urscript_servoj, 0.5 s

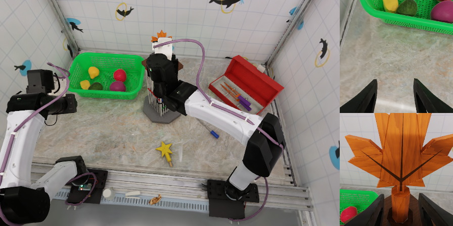R joints 55 95 81 3 47 8, 379 11 354, 99 10 -12, 11 -99 1, 38. L joints 11 53 54 -58 -1 0, 231 356 199, 55 12 -83, 21 -98 0, 40. Camera -156 -47 829, 52 2 -85, 8 -100 2
servoj([0.9537, 1.6524, 1.4076, 0.0455, 0.8249, 0.1469]) # right
rq_move(154) # right
servoj([0.1950, 0.9193, 0.9418, -1.0065, -0.0123, 0.0021]) # left
rq_move(149) # left

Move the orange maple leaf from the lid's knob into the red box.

servoj([0.9436, 1.6539, 1.4196, 0.0420, 0.7968, 0.1314]) # right
rq_move(222) # right
